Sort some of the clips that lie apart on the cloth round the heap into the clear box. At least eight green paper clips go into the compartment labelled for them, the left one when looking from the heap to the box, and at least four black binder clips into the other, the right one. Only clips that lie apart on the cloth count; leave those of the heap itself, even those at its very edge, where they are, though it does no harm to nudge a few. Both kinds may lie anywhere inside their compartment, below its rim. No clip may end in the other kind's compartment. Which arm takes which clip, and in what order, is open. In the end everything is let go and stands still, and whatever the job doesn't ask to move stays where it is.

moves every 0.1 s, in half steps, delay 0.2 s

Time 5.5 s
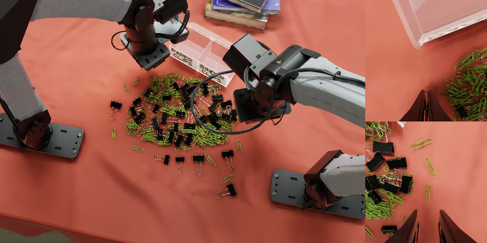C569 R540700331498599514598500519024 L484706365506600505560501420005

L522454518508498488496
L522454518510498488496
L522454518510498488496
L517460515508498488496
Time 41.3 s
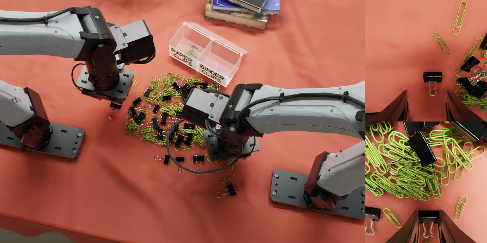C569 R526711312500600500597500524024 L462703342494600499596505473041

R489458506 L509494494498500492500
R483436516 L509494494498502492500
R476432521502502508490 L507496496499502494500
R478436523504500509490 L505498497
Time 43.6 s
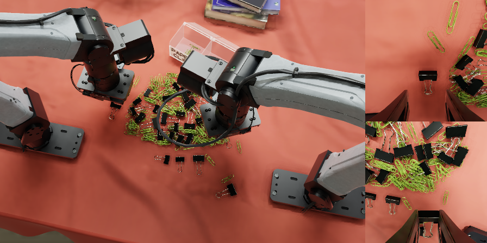C569 R522692328500600503594499535024 L463703341498600499596502473041

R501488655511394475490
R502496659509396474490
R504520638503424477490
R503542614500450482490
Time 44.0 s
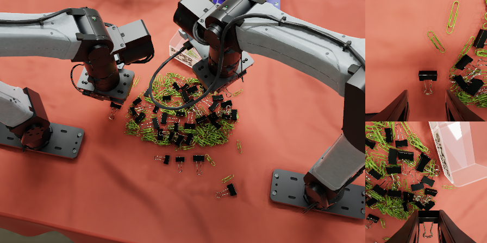C569 R521688351504599511573490568024 L463703341498600499596502473041

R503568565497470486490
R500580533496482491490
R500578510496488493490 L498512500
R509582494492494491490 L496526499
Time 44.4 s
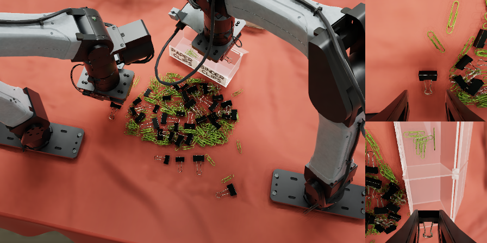C569 R520693366506599514558485580024 L463703341498600499596502473041

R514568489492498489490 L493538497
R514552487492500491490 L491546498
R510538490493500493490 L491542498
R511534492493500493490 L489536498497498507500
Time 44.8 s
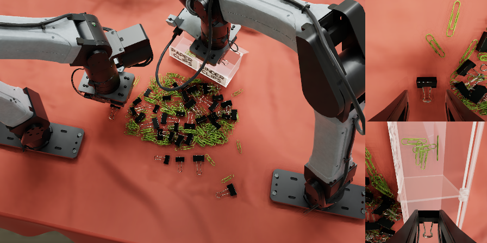C569 R520699366506599514556485582024 L464708341501600501596499473041

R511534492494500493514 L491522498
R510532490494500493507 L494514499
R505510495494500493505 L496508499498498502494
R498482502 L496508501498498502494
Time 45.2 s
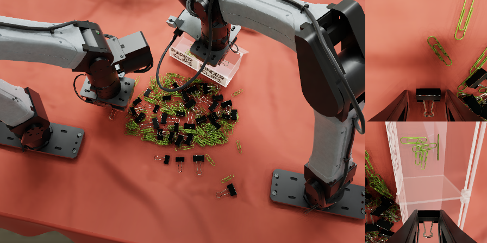C569 R521701366507599513555485582033 L463712341500600500596500473041

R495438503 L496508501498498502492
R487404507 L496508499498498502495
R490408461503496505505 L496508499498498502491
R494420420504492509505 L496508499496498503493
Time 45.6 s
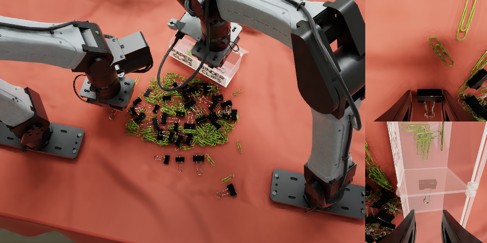C569 R522696364512599508555487583031 L463712341500600501596500473032

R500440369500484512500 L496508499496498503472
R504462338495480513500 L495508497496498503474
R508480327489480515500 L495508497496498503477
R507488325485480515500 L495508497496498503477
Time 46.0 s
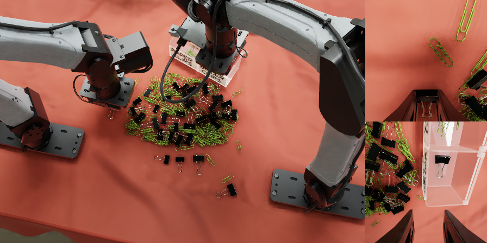C569 R524688348510599509547487587035 L463712341500600501596500472023

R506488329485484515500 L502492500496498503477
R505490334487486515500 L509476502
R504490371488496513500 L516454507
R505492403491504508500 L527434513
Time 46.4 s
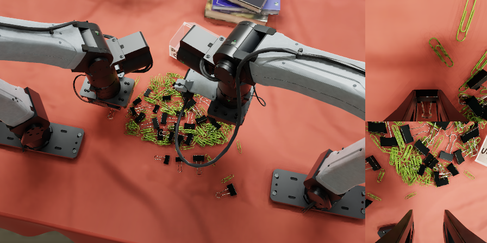C569 R526687320505600504533495594035 L462711341498600500596502472023

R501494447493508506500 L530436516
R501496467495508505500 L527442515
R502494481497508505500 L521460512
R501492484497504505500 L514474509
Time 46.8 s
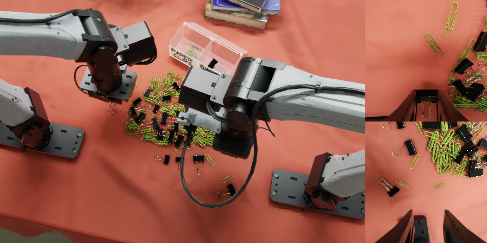C569 R527687310503600502533497594035 L465703342497600499596502472023

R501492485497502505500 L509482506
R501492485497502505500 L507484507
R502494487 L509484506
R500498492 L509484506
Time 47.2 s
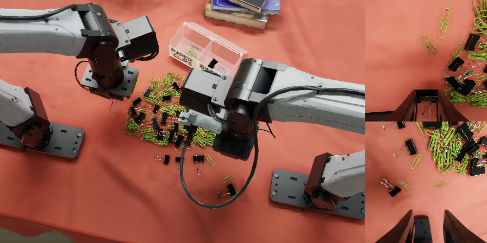C569 R527687309502600502534498594035 L465701342498600499596502472023

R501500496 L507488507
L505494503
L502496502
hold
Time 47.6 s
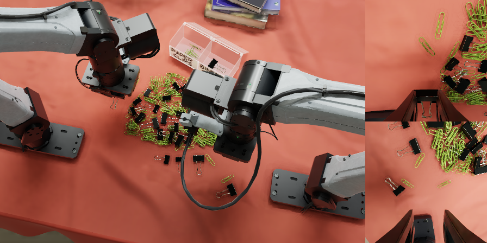C569 R527686308501600500535499594035 L466700343499600500596501472023

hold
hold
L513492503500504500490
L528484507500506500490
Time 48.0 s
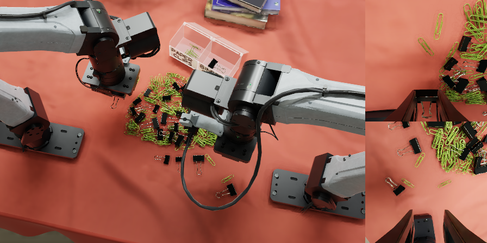C569 R527686308501600500535499594035 L467699343499600500596501472023

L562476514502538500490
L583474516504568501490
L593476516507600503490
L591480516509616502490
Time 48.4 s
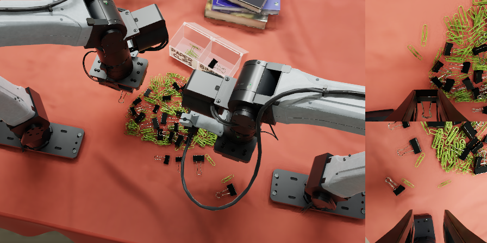C569 R527686308501600500535499594035 L476694345502600501592499461023

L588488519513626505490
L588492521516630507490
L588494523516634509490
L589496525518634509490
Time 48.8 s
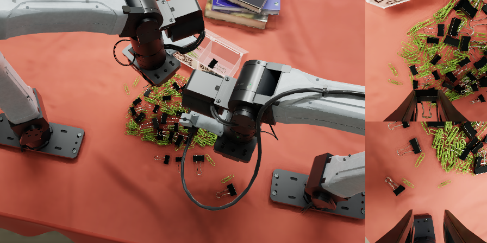C569 R527686308501600500535499594035 L494689348505600504550501413023

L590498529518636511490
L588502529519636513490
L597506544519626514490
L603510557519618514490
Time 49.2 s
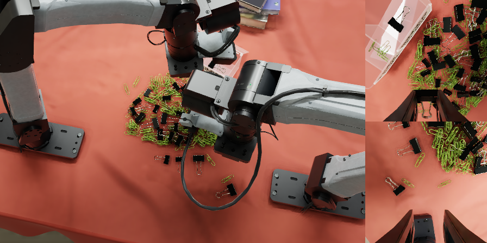C569 R527686308501600500535499594035 L508687353508599508496508400023

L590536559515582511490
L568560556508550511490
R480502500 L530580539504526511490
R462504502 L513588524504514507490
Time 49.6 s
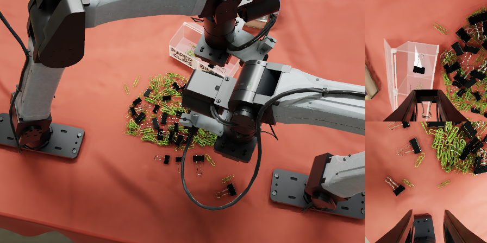C569 R527686308501600500535499594035 L525689360509599511452514413023

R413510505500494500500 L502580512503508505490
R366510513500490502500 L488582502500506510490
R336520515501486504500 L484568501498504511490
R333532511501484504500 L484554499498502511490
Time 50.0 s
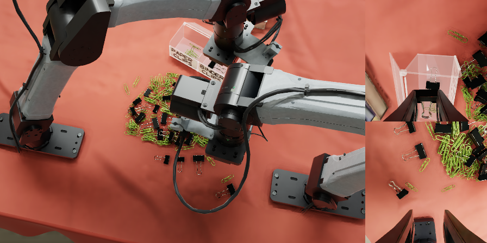C569 R517688308503600499531500595035 L528697364511599513448517416023

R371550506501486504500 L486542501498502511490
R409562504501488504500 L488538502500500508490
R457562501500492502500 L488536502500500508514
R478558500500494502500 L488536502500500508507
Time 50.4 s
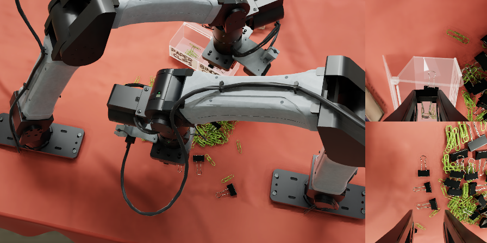C569 R496696309503600500523499597035 L528699363510599512447516417023

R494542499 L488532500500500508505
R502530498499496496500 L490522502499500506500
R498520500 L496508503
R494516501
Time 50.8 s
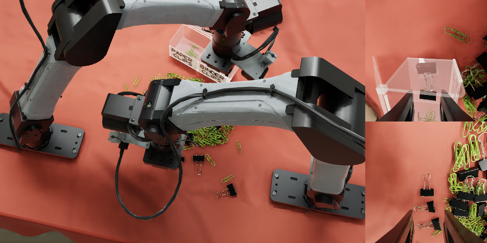C569 R494701309501600500522499597035 L526704363506599511446513417030

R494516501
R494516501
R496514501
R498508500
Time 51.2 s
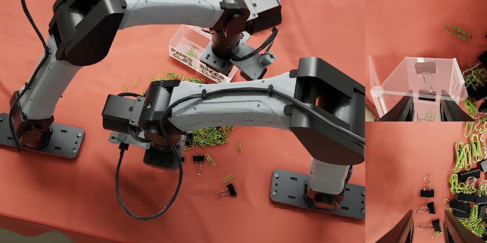C569 R494702309501600500522499598035 L526704364506599512446513417030

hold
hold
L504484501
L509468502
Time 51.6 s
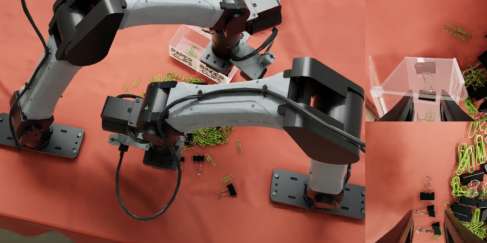C569 R494703309502600500521500598035 L526704364506599512446513417030

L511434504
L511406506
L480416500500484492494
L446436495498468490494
